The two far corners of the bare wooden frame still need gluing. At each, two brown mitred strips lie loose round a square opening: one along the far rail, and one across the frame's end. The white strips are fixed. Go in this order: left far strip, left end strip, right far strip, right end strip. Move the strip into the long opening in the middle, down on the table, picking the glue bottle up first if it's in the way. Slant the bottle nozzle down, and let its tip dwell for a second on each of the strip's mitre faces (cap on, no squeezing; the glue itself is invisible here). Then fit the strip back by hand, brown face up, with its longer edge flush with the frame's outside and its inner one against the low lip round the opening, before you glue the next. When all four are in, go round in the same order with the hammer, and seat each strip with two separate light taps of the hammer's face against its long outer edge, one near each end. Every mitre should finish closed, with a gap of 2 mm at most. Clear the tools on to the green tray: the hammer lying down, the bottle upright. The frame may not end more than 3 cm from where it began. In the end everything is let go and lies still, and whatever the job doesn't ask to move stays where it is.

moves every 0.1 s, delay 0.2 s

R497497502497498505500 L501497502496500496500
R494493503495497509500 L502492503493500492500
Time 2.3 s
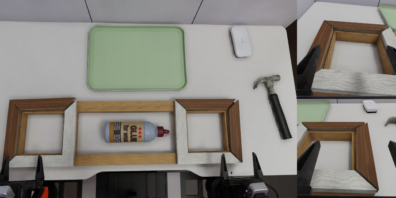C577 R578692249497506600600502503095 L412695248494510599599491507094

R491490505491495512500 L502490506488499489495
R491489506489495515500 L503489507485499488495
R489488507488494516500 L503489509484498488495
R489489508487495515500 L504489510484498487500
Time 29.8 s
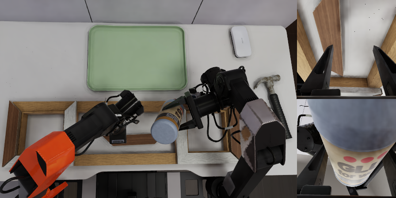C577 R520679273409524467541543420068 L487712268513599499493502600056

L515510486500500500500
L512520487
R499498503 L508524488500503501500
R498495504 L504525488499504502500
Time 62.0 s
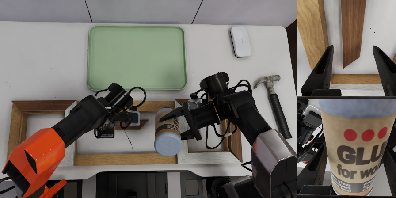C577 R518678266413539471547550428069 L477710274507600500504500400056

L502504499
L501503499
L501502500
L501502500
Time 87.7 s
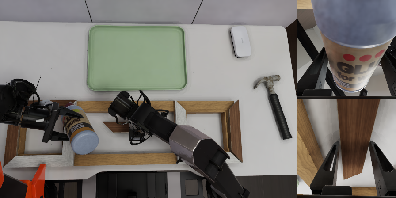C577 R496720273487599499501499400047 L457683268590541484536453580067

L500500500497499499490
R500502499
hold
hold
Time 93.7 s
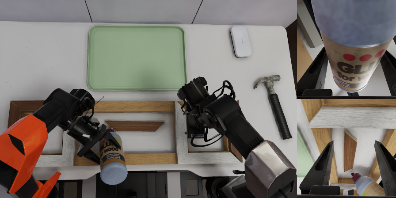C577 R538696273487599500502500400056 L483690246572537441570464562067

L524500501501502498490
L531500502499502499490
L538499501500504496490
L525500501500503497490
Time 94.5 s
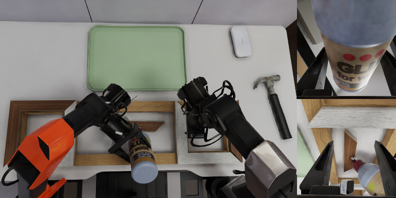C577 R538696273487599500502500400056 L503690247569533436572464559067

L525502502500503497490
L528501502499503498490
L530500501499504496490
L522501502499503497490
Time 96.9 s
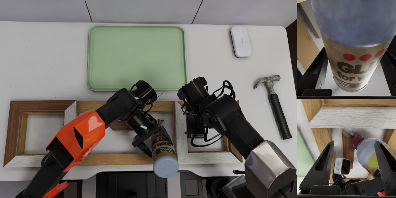C577 R538696273487599500502500400056 L520694249565527429575462554067

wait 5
L503488496
L507476492
L492473497503496499490
L477478501505493499490
L476485503503493500490
L474490507504492499490
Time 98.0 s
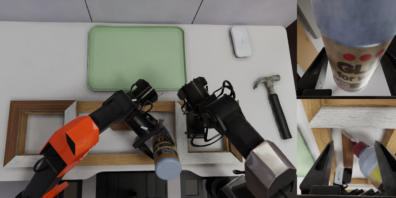C577 R538696273487599500502500400056 L519688249567528432573462556067

L469496509504491500490
L464497511503490502490
R490502501500500501500 L464496512504490501490
R479505501 L464496511504490500490
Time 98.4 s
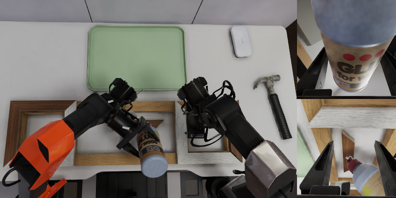C577 R538696273487599500502500400056 L508685252575531441567460563067

R472507501 L464498511503490501490
R466510502500499502500 L465498511503490501490
R463511503 L466499511502491502490
R461512503 L466499511502491502490
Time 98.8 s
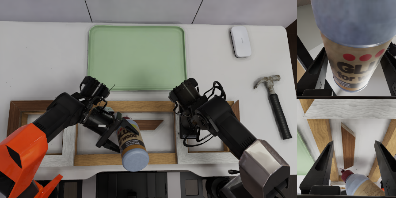C577 R531697273485599500500500400056 L494684256582534453558458570067

R473510502 L478501507501494502490
R473511502500498501500 L477501507501494502490
R468511503 L472501509501493501490
R461511503500499502500 L466501513500490502490
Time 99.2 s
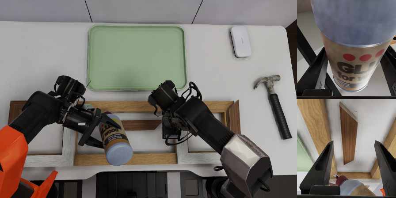C577 R519700273483599499501500400056 L482683260585536463551455574067

R473510502 L478502508499493502490
R475512502 L479502506499494502490
R474512502499500501500 L477502506500495502490
R473512501 L476503508499494502490
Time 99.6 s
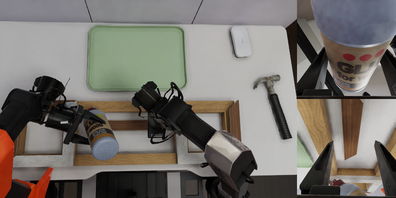C577 R508702274481598500500500400056 L472682263588538472544454577067

R478512501 L481502507499495501490
R483510500 L486503506498496502490
R489511500 L489504505497497502490
R493512500 L490504504498498501490
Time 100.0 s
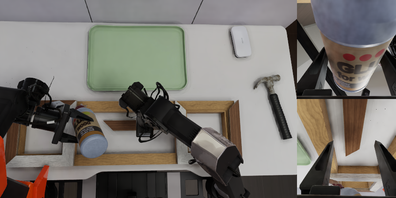C577 R499705275479598499500500400056 L464682265590539479539452579067

R495511500 L491504503498498501490
R497510498 L492504503497498501490
R497510498 L492504502497498501490
R496510499 L492504503497498501490
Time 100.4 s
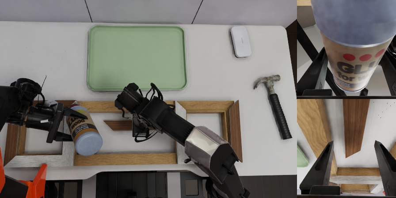C577 R497708275479598499501499400056 L460682267590539482537452580067

R496509499 L493504502497498501490
R498506499 L496504501497499501490
R499504499 L498504500
R499502499 L499504499
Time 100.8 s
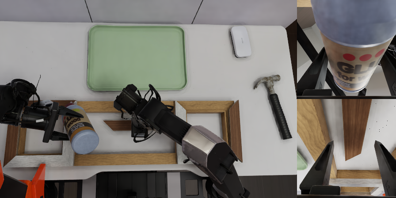C577 R496711275479598499501499400056 L457682268591539485534452580067

R499502499 L499504499
R498502499 L500504499
R498502499 L500504500
L500503500
L500502499
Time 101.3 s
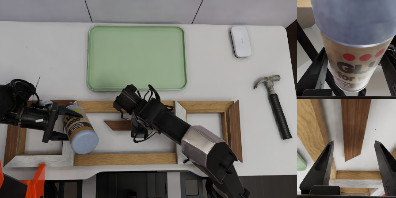C577 R496711275479598499501499400056 L457682268591539485535452581067

hold
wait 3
R500510500
R500521500
R502523498
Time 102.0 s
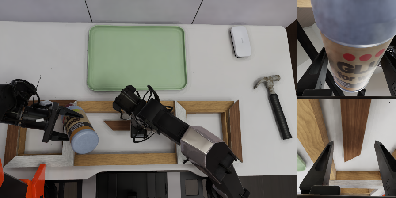C577 R495712275479598499501499400056 L457683268590540484535454582067

R502520498
R501511499500499500460
R501504500500499500460
R500500501500500500472
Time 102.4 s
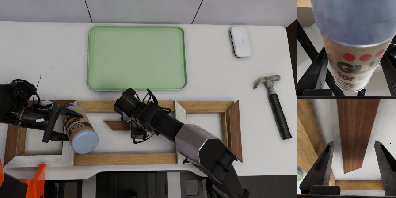C577 R495720274479598499501499400049 L457683268590540484535454582067

R500499501500500500479
R500500500500500500479
R500500501500500500479
R500485501
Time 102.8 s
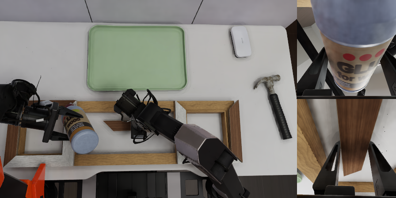C577 R496721274480598499501499400037 L457683268590540484535454582067

R500471501
R504459503
R508454505
R520468508
R531484512
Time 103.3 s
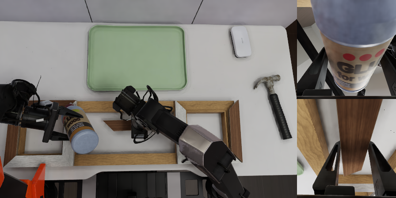C577 R497711274482598497502498400037 L457683268590540484535454582067

R538493511
R538494510
R537493510
R538494510
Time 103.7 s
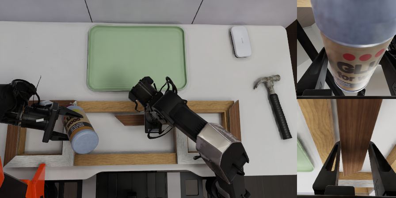C577 R508706278482598498503498400037 L457683268590540484535454582067

R523495507
R523495506
R529496508
R538496510
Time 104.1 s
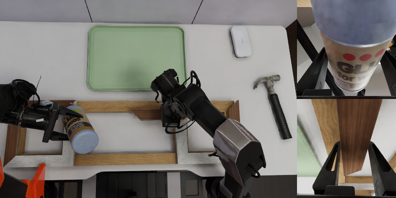C577 R520706282481598498502499400037 L457683268590540484535454582067

R524496507
R523496506
R528497507
R538498510
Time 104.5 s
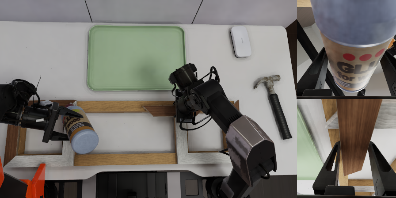C577 R531705285481598498502499400037 L457683268590540484535454582067

R524497506
R523497505
R529497507
R537498510
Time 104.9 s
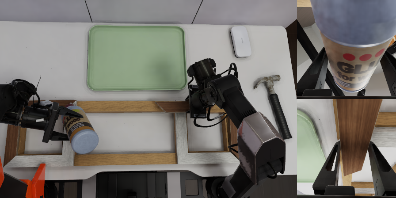C577 R542705289481598499502499400037 L457683268590540484535454582067

R524498506500503501490
R518501505
R517503505
R520504505
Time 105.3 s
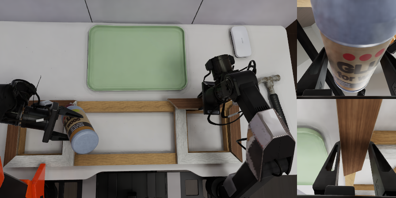C577 R553705292481598499502499400037 L457683268590540484535454582067

R516504504
R511503503500501502490
R505505502
R503506501
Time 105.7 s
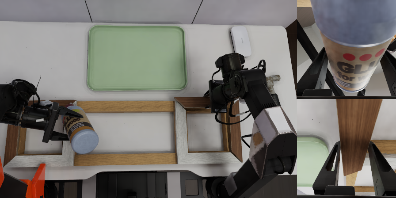C577 R559707293480598499502499400037 L457683268590540484535454582067

R501507500
R501507500
R500507500
R500507500
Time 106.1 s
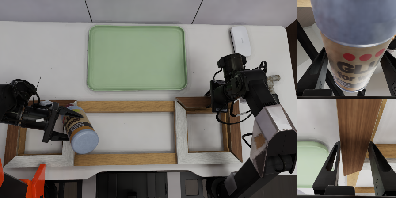C577 R560709294480598499501500400037 L457683268590540484535454582067

R500504500
hold
hold
hold
